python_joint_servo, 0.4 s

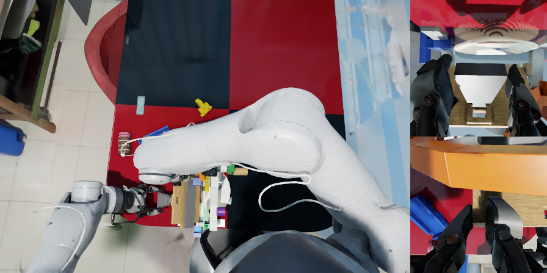R joints 41 -100 -55 -86 -122 -6 -55, 357 -25 160, -13 -12 -98, -75 66 2, 13. L joints -10 -72 58 -66 -113 39 -54, 346 98 72, -47 -54 -70, 77 -63 -3, 54. Camera 253 -33 994, 17 -14 -97, -64 -77 0
right.servo_j([0.712, -1.741, -0.959, -1.506, -2.124, -0.107, -0.964])
right.gripper.move(0.013)
left.servo_j([-0.174, -1.262, 1.014, -1.151, -1.977, 0.676, -0.944])
left.gripper.move(0.054)

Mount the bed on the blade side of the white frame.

right.servo_j([0.656, -1.763, -0.945, -1.428, -2.140, -0.113, -1.028])
right.gripper.move(0.000)
left.servo_j([-0.183, -1.275, 1.036, -1.149, -1.988, 0.668, -0.950])
left.gripper.move(0.014)
